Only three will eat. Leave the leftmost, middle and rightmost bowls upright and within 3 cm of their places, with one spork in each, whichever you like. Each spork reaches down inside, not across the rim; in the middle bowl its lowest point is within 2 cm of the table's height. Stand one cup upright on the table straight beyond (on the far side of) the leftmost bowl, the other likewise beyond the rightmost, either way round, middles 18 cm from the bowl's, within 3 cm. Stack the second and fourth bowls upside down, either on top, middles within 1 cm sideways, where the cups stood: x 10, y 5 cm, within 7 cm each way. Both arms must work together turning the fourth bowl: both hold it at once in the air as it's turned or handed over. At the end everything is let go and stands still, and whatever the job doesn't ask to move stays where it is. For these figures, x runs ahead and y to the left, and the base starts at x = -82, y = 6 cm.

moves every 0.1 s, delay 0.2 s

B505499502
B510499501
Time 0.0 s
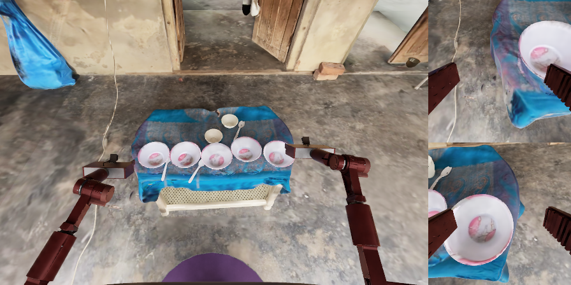C553 R599689390499569572600502498092e604648245 L399698376500569573600502498093e394649230 E500552

B515498502
B518498502
B519497502
B519497502
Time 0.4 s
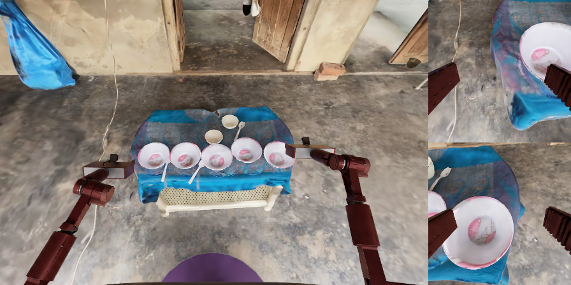C553 R599689392499569572600503498092e604648246 L399698377500569573600502498093e394649230 E500552

B519497501
B519497501
B519497502
B519497502
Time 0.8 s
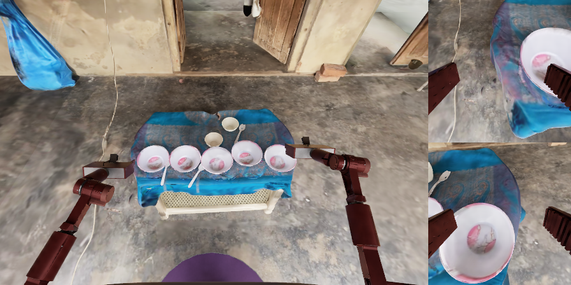C553 R600692392499569572600503498092e605652246 L400702378500569573600502498093e395653231 E500552

B519497502
B519497502
B519498502
B520498501
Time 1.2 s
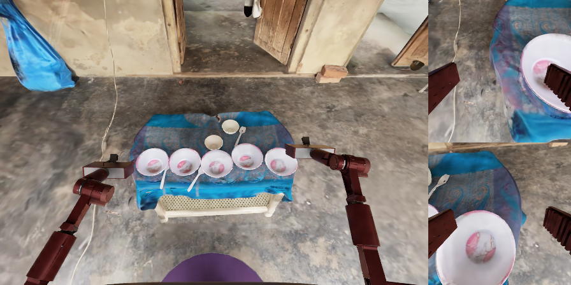C553 R596688393498569572600503500092e603647248 L396697376499569573600502500093e394648229 E500552

B520497501
B520497502
B519497502
B519497502
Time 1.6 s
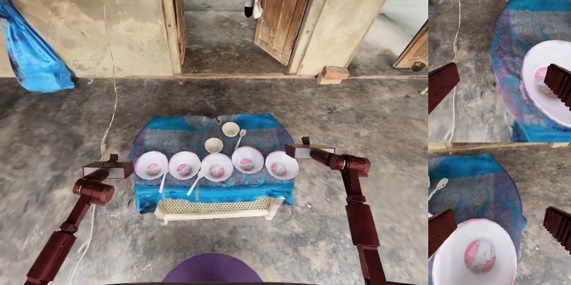C552 R598688394498569572600503500092e605648249 L398698376499569573600502500093e396649229 E500552

B519497502
B519497501
B519497501
B519497502
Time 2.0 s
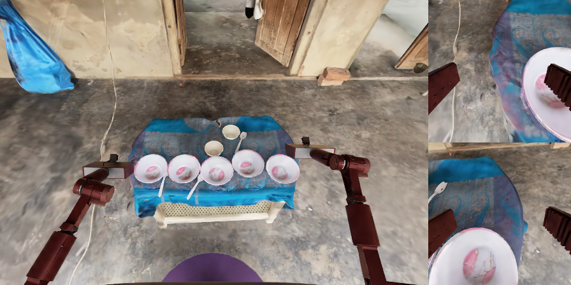C553 R598692392499569572600503499092e604651246 L398701376499569573600502499093e395652229 E500552

B519497502
B520497502
B520497502
B520497502
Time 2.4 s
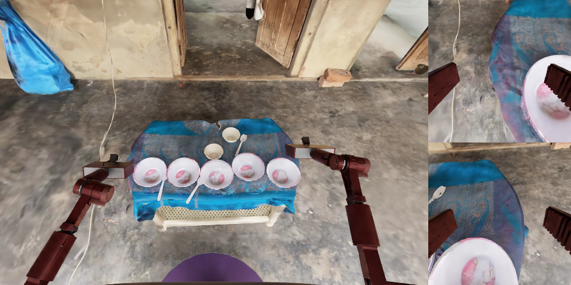C552 R594692392498569572600503500092e601651246 L394701375499569573600502499093e391652228 E500552

B519497502
B519498501
B519498501
B519498502
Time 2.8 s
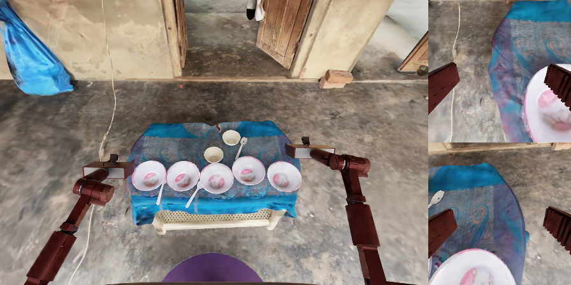C553 R596691393499569572600503499092e602650247 L396700378500569573600502498093e392651231 E500552

B519497502
B519497502
B519497502
B519497502
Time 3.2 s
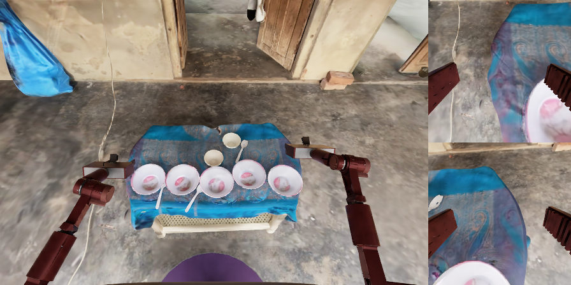C552 R597687391498569572600503500092e603646245 L397696374499569573600502499093e394647227 E500552

B520497501
B520497501
B520497502
B519497502
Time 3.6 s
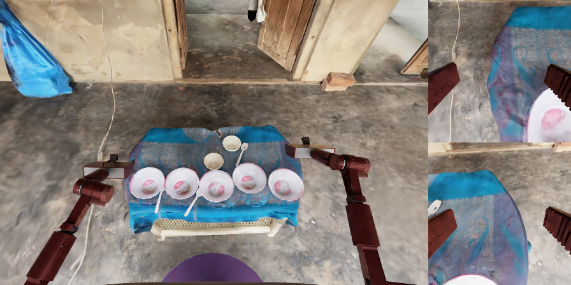C553 R599693393498569572600503501092e608652247 L400703374499569573600502500093e398654227 E500552

B519497502
B519497502
B519497502
B519497501
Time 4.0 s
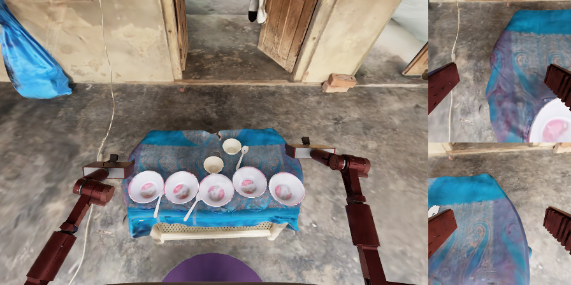C553 R600690393498569572600503500092e607649248 L400699376499569573600502500093e398650229 E500552

B519497501
B519497502
B519497502
B520497502
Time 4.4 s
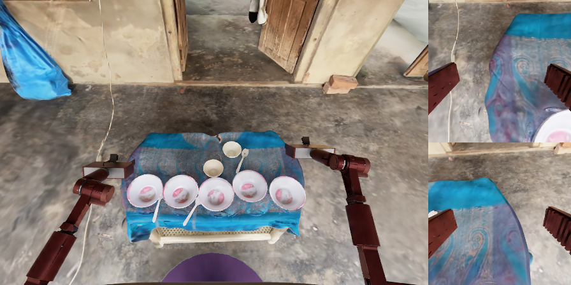C552 R593690391498569572600503500092e600649246 L393699374499569573600502500093e391650227 E500552

B520497502
B520497502
B519497501
B519498501
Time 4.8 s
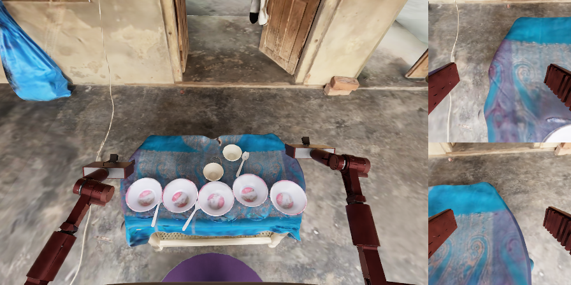C553 R595692390499569572600503499092e601651245 L395701374499569573600502499093e392653227 E500552

B519498502
B519498502
B519497502
B519497502
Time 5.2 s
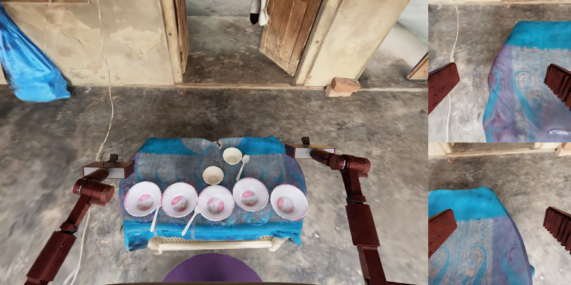C552 R598691394498569572600503500092e605650248 L398700376499569573600502500093e395651229 E500552

B519497502
B515498501
B510498501
B505498500
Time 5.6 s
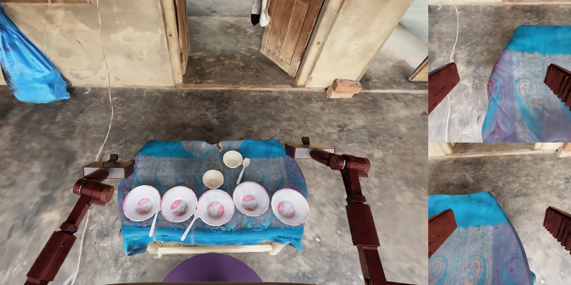C552 R597691390499569572600503499092e603650244 L397701374500569573600502499093e394652227 E500552

hold
hold
hold
R494501498499500501460 L506499499499500499460
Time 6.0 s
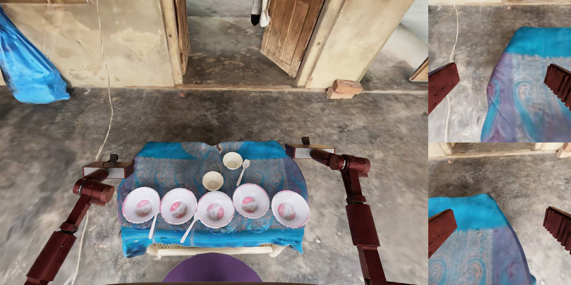C552 R597691389499569572600503499092e603651243 L397701373500569573600502499093e394652226 E500552

R488503497498501502460 L512499497499500499460
R474506494495502505469 L527497492497499497468
R461508491493502507483 L540495488495499495482
R449508489492502508493 L551495486494499494493
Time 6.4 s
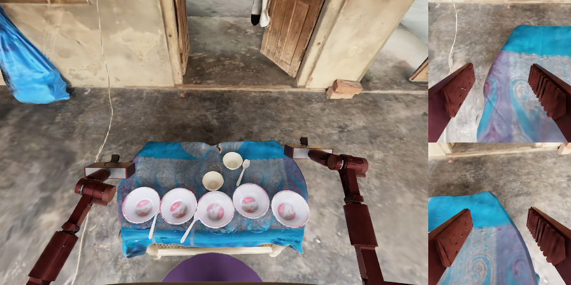C552 R592693387497572569600506497047e599651244 L402700371500570571600500500046e398652226 E500552

R440509487490502510500 L559495484494498493500
R439509487490502510500 L561497483494498492500
R440509487490503510500 L561499484493498492500e521499502
R441512488490503510500 L562499483493498493500e515498505
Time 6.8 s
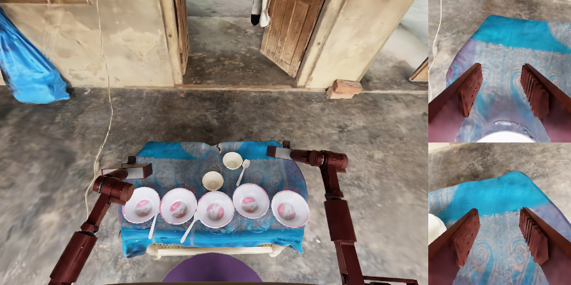C552 R568697382489580559598520492041e587650247 L426698365506576564599489503040e409652226 E500552

R443515488490502510500 L561499483494499493500
R456514491492501508500 L562501483493499492500
R468512494495501506500 L562503483493498493500e514497508
R483507496497501503500 L561507483493498493500e507498509
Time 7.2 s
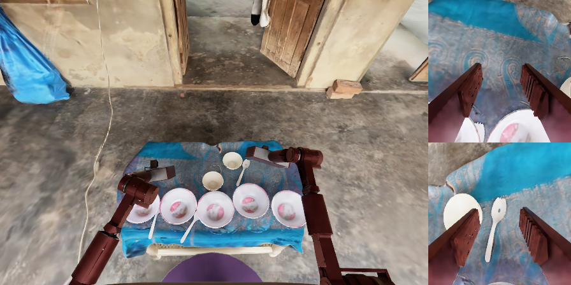C552 R545703377479585548594532485041e576648250 L452699357514582556597478508040e419651227 E500552

R494502498 L557510484494499493500
Re506501502 L550512486495499494500
Re508501502 L545512488495499494500e504498510
L531508492496500496500e491501514
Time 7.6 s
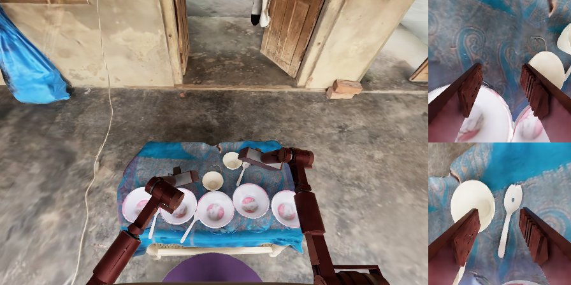C552 R540705376477586546593534483041e573647251 L477703350521585548594469514040e424650230 E500552

L516505496498501499500
L507502498
L502500499e494501503
Le493501503
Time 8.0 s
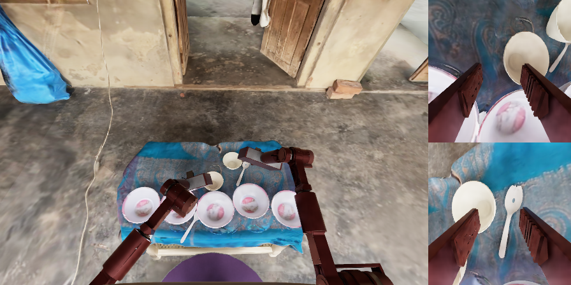C552 R541705376477586546593534483041e574647252 L485706347524586545593467515040e425649232 E500552

hold
hold
hold
R497502501 L501503503
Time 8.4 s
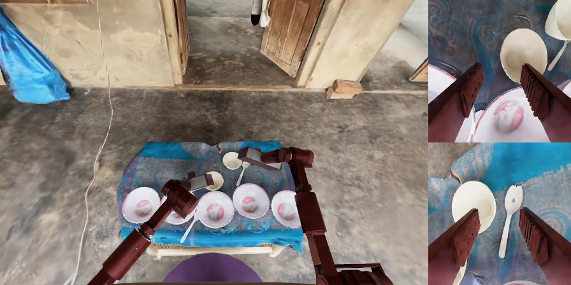C552 R541705376477586546593534483041e574647252 L487706347524586545593466515040e424650234 E500552

R493504502 L502505505
R491510505 L504510508e485501518
R490515508 L505514512e481500524
R490518510 L502518515501500501500
R491520511 L505518514
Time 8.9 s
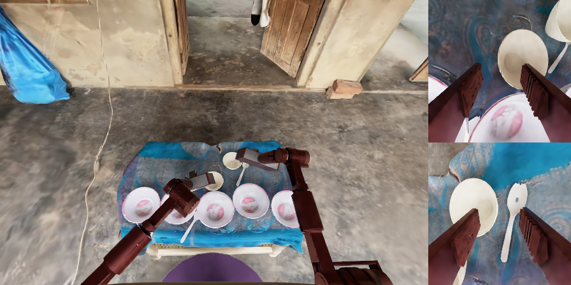C552 R538709378477586545593534483041e574646254 L488710350524586545593466515040e421649238 E500552

R494516510e505497512 L505515510e492497518
R496512507e506498510 L503510507e488498518
R499508505 L500506506
R499505503 L500504503
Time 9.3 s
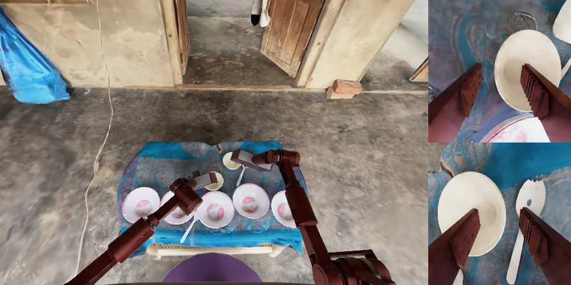C552 R534716382477586545593534483041e573645258 L490716355524586546593466515040e419649245 E500552

R499502502500500501460 L501501501500499500460
R500500500500500501460 L500500500500499499460e494499505
R500500500500500500482 L500500500500500500482e493499505
L499500500500501500495
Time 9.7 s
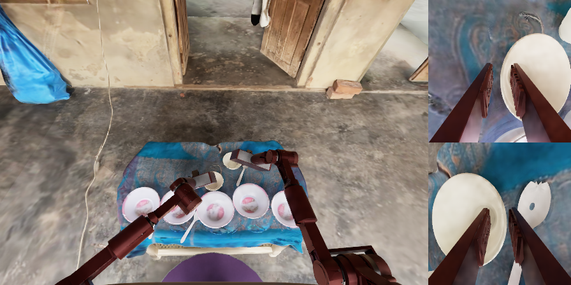C552 R534718382476586545592534483006e574645259 L491717355524586546592465516006e417648247 E500552

L499500501500500500495
L501500500500500500495
hold
hold
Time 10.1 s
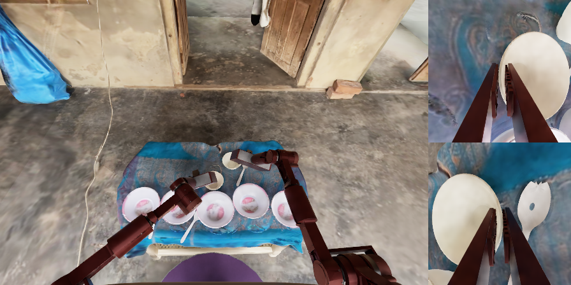C552 R534718382476586545592534483006e574645259 L490717355524586546593466516006e416648248 E500552

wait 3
R500495500 L500496500
R500490500 L500491500
R504483499 L494484501
R508478498 L488480503e483499508
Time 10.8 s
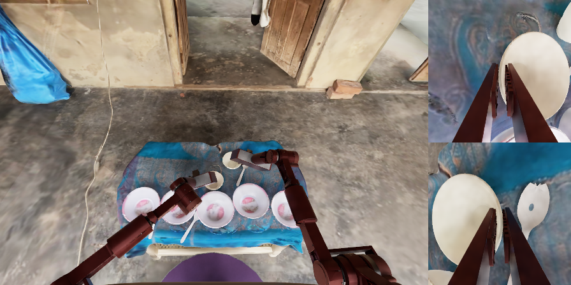C552 R534716383477586546592534483006e574645259 L490716355524586546593466516006e415648248 E500552

R521479495 L474482506e474500509
R533483491 L461486510
R547491487 L449492512
R555497484 L442497513
